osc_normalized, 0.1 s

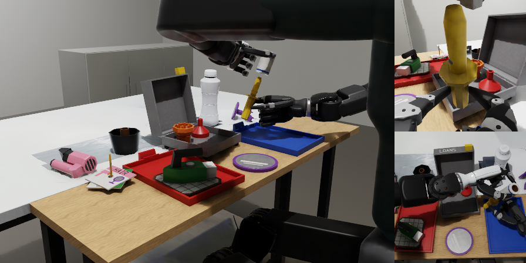R 450 -94 106, 34 94 -4, 94 -34 -4, 19, tips 20 73 204, 16 114 201, 3 69 135, -20 76 137, -43 84 138. L 426 -141 248, -46 -88 -14, 88 -47 1, 36, tips 6 84 185, 10 141 181, 20 97 133, 42 104 129, 65 111 125. Camera -164 746 349, 67 -68 -29, -72 -70 0

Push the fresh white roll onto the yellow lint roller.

[0.000, 0.000, 0.000, 0.000, 0.000, 0.000, 1.00, 0.000, 0.000, 0.000, 0.000, 0.000, 0.000, 0.000, 0.000, 0.000, 0.000, 0.000, 0.000, 0.000, 0.000, 0.000, 0.004, 0.005, -0.014, 0.000, 0.000, 0.000, 1.00, 0.000, 0.000, 0.000, 0.000, 0.000, 0.000, 0.000, 0.000, 0.000, 0.000, 0.000, 0.000, 0.000, 0.000, 0.000]
